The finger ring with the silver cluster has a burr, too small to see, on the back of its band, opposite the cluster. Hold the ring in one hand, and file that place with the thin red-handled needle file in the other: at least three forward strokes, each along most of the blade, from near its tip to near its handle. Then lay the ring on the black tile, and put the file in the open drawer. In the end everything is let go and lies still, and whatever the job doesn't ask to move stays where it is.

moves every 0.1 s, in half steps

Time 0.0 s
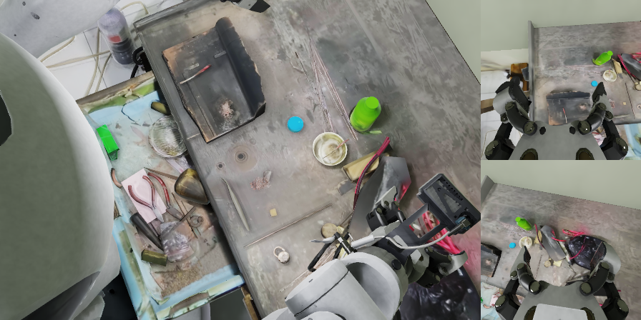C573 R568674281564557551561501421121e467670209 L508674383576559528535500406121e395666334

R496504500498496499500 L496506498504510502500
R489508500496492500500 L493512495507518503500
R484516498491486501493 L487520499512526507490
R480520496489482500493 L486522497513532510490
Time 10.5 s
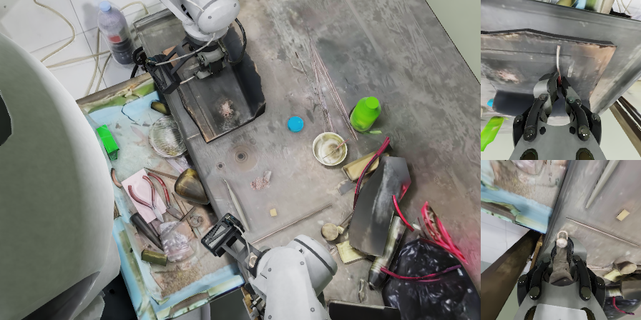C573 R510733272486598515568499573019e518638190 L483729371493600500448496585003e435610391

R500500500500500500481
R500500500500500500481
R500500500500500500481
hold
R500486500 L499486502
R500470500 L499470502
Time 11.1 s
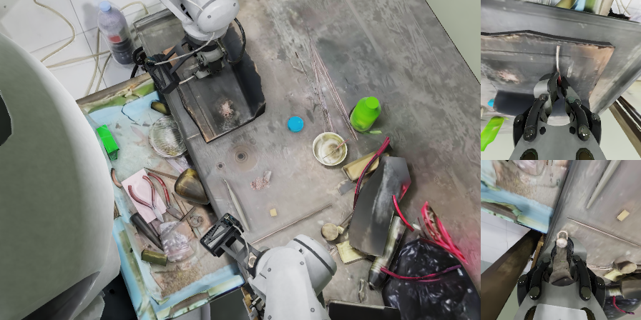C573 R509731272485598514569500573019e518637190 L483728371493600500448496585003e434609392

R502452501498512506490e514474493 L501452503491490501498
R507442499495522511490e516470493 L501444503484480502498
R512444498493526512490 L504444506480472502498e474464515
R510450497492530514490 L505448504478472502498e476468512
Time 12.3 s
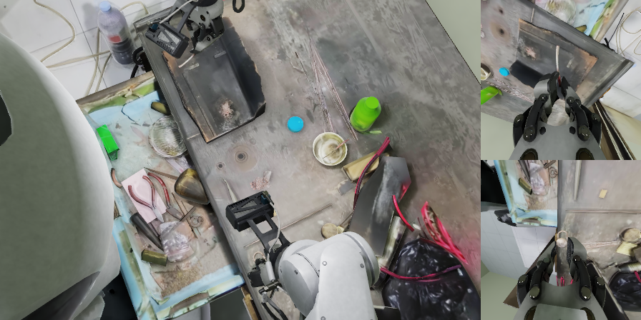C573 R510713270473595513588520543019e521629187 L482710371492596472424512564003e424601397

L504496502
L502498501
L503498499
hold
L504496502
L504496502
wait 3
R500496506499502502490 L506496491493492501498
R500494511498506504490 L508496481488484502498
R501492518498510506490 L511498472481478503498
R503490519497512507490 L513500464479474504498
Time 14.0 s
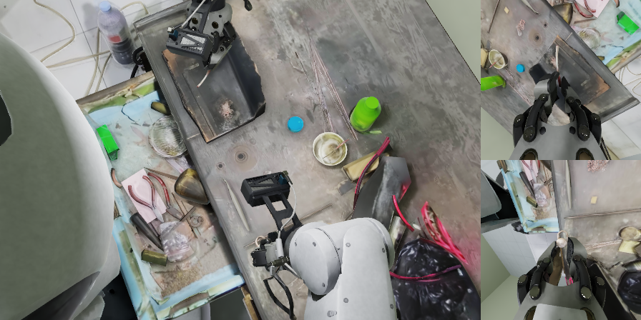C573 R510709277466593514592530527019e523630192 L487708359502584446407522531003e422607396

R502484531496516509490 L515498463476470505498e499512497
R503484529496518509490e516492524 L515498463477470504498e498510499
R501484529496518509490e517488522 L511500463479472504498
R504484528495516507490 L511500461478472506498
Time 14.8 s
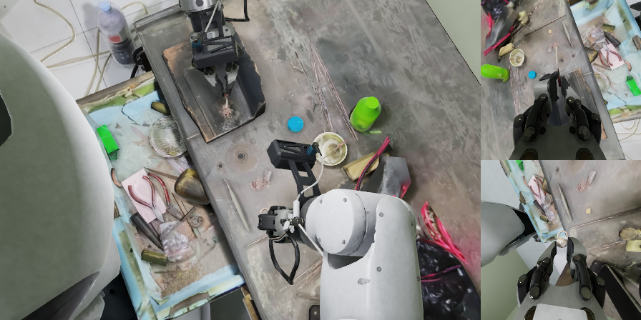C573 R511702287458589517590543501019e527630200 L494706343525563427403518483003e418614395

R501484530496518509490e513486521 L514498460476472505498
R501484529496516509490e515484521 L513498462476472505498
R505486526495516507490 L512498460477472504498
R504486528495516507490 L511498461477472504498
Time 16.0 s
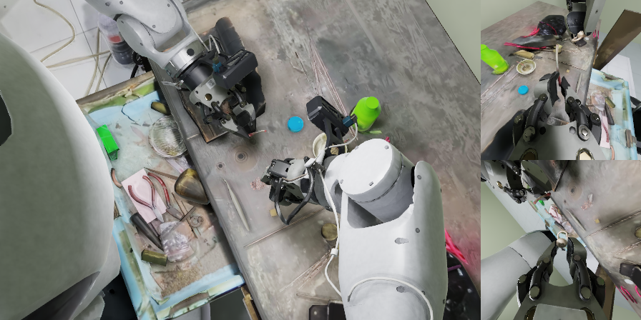C573 R512693303449582526573557464019e531627209 L505704322567530432433487427003e411629391

R501484529496518509490 L514500465474474505498
R501486524497514507490 L512502470479476504498
R501492518498510504490e506490511 L509500478486484503498
R500494515498508504490e505488509 L506500481487488501498
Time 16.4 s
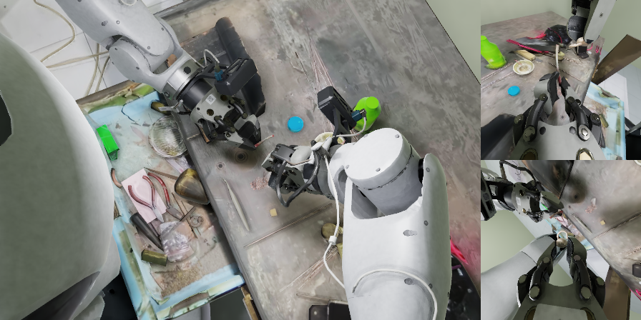C573 R512690307448580530567560456019e531627211 L508703317576523440445475421003e410634388

R501496509497506503490 L511500485487486501498
R500496511498506504490 L509502484486486503498
R500496511 L507500488488488502498
R500496511498506504490 L507502488490490503498e491520485
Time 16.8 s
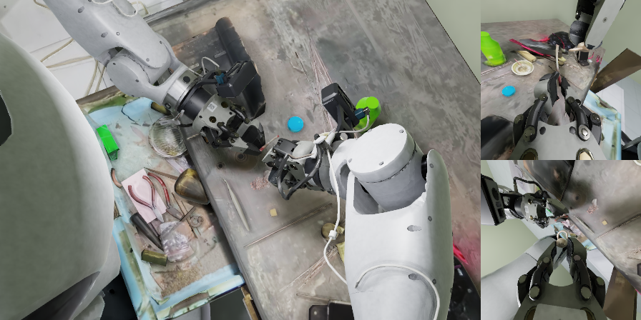C573 R512689308447579531564561453019e532626212 L510703315581519445452469418003e410637386

R499494513498508504490 L507502488490490503498e489522485
R501496509 L504500491493492501498
R498500504 L500500494
hold
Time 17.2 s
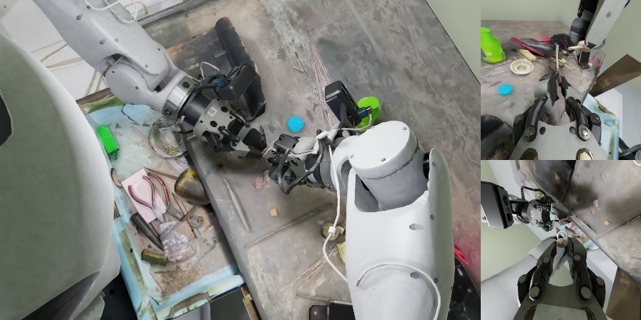C573 R513688309447579532561561450019e532626213 L510704314583518448456465417003e409639384

hold
hold
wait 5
L498500495
L496500490
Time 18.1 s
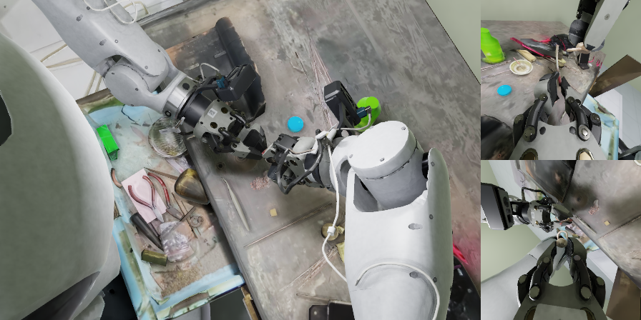C573 R512688310447579532561561450019e531626213 L511704314584518448456465417003e409640383

L495500485
L495500487
L494498489
L493500491
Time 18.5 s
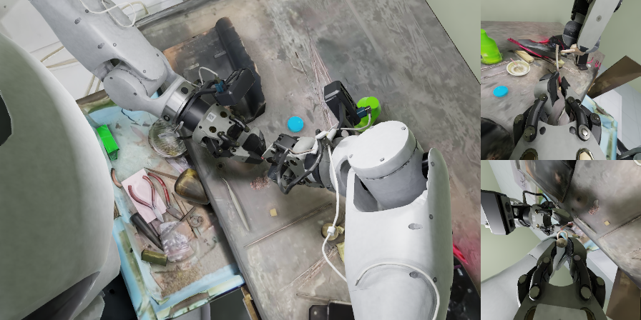C573 R512688310447579532561561450019e531626213 L510703312584517448456465417003e408640383

L494502493
L493504495
L494502498
L494502498
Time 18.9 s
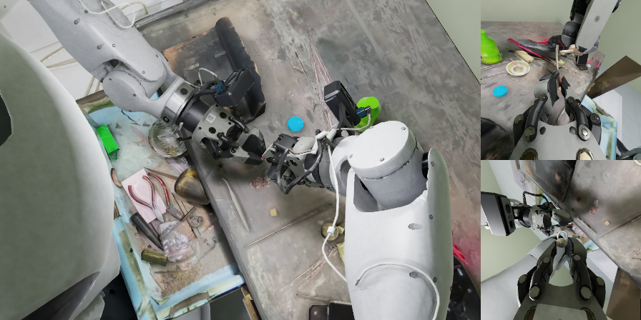C573 R512688310447579532561561450019e531626213 L510703311584518449457465417003e408640383

L495502496
L495502496
L495502496
L494504498
L494504498
L494502498
L494502498
L497502497
L497502497
L496502498
L496502498
L496502498
L497502497
L497502497
L496502498
L496502498
L496502498
L497502497
L497502497
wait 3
L500496500
L504490500
L508482501
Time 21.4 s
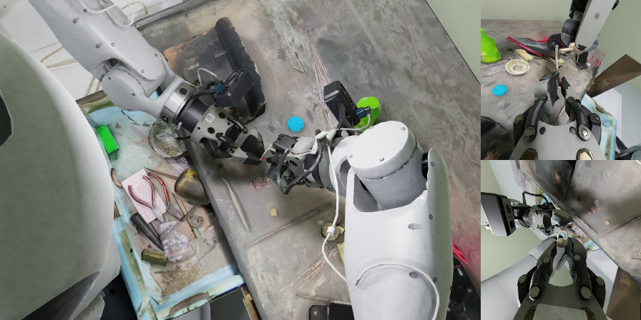C573 R512688310447579532561562450019e531626213 L509703311583519448456465417003e408640383

L510476502
L514474502
L514474502
L511480500
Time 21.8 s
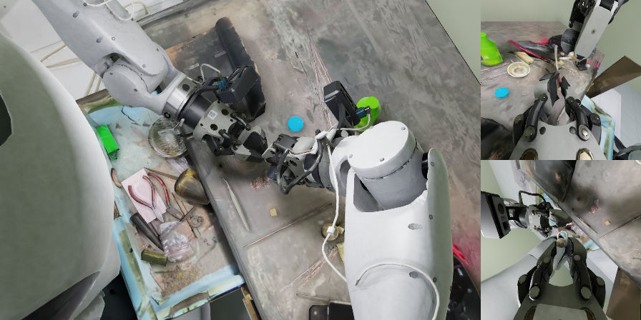C573 R512688310447579532561562450019e531626213 L511700312583519448456465417003e408639384

L506486500
L504490500
L506490500
L507490499
L505490498
L504492500
L504492500
L505490498
L504490500
L504492500
L511484500
L516474502
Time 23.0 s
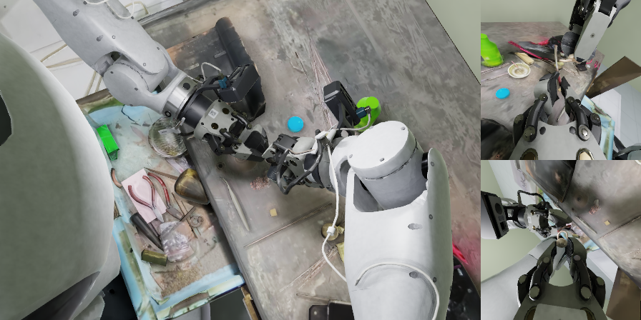C573 R512688310447579532561562450019e531626213 L511699312583519448457465417003e408638385

L519468506
L517468505
L512482507
L511494511
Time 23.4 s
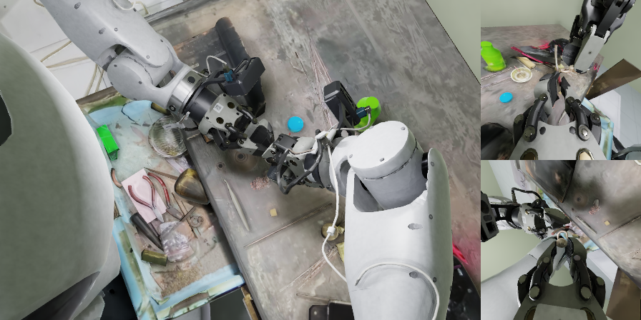C573 R512688310447579532561561450019e531626213 L513696313583519448456465418002e409637385

L498516506
L490534503
L480544496
L481542494
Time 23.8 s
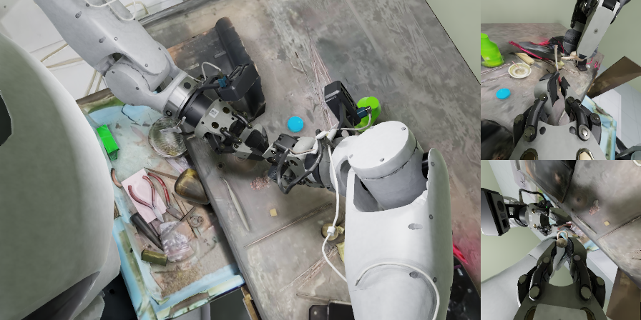C573 R512688310447579532561561450019e531626213 L511701312583518447456465418002e409639384

L488524493
L495510496
L501498498
L502496496
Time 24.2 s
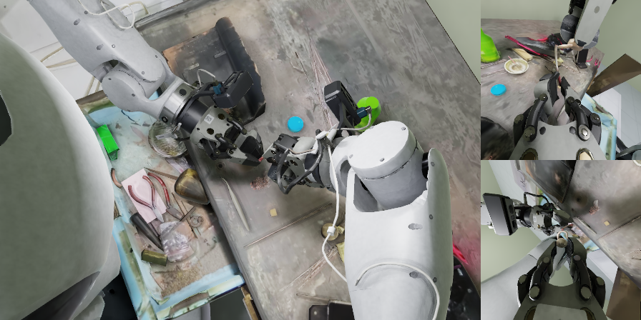C573 R512688310447579532561561450019e531626213 L509704311583518448456465418002e408640383

L504490500
L508484501
L514476503
L519468506
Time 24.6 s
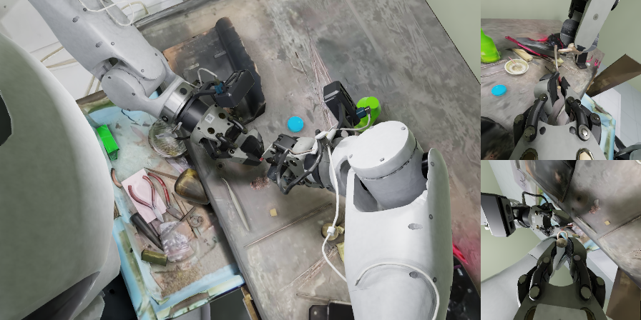C573 R512688310447579532561562450019e531626213 L510702311583519448456464417002e408639384

L521464506
L521464506e492494503
L521464506e492496503
L519466508
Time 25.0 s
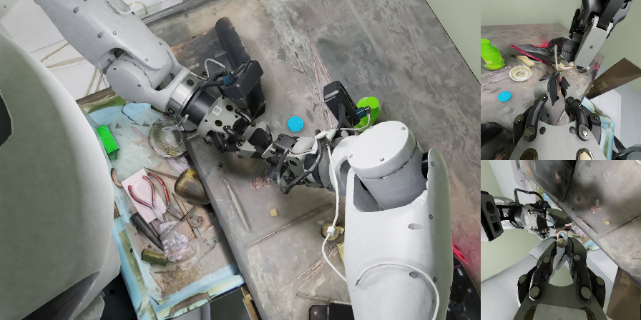C573 R512688310447578532561562450019e531626213 L513697312583519448456465417002e408638385

L511482509
L511494511
L498516506
L488534502
